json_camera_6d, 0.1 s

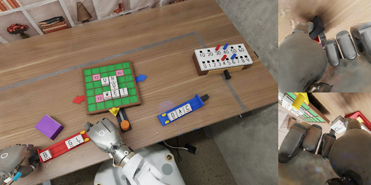R -172 149 731, -24 -1 97, 39 91 11, 30, tips -62 -144 230, -60 -184 231, -30 -138 133, -6 -138 135, 8 -150 123. L -395 255 722, 0 44 90, -48 -79 39, 15, tips -60 153 217, -62 179 220, -35 150 122, -17 156 123, 5 158 114. Camera 783, 0 -44 -90
{"right": {"position": [-0.172, 0.149, 0.731], "rotation": [0.886, -0.409, 0.218, 0.393, 0.913, 0.112], "gripper": 0.030, "thumb": [-0.062, -0.144, 0.230], "index": [-0.060, -0.184, 0.231], "middle": [-0.030, -0.138, 0.133], "ring": [-0.006, -0.138, 0.135], "little": [0.008, -0.150, 0.123]}, "left": {"position": [-0.395, 0.255, 0.722], "rotation": [-0.878, 0.429, -0.211, -0.478, -0.788, 0.388], "gripper": 0.015, "thumb": [-0.060, 0.153, 0.217], "index": [-0.062, 0.179, 0.220], "middle": [-0.035, 0.150, 0.122], "ring": [-0.017, 0.156, 0.123], "little": [0.005, 0.158, 0.114]}}

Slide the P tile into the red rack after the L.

{"right": {"position": [-0.173, 0.155, 0.740], "rotation": [0.887, -0.408, 0.217, 0.392, 0.913, 0.112], "gripper": 0.023, "thumb": [-0.062, -0.144, 0.230], "index": [-0.060, -0.184, 0.231], "middle": [-0.030, -0.138, 0.133], "ring": [-0.006, -0.138, 0.135], "little": [0.008, -0.150, 0.123]}, "left": {"position": [-0.396, 0.255, 0.722], "rotation": [-0.878, 0.430, -0.212, -0.480, -0.788, 0.387], "gripper": 0.010, "thumb": [-0.060, 0.153, 0.217], "index": [-0.062, 0.179, 0.220], "middle": [-0.035, 0.150, 0.122], "ring": [-0.017, 0.156, 0.123], "little": [0.005, 0.158, 0.114]}}
